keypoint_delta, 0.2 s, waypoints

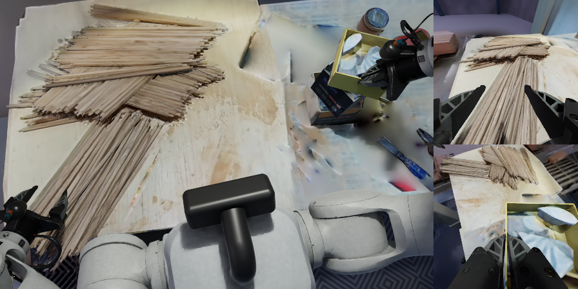R 343 797 409, -50 85 13, 31 3 95, 2. L -427 931 167, 12 59 80, 99 0 -14, 82. Camera 1095, 0 95 30, 100 0 0

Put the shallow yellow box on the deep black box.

R500506500502500504499500496
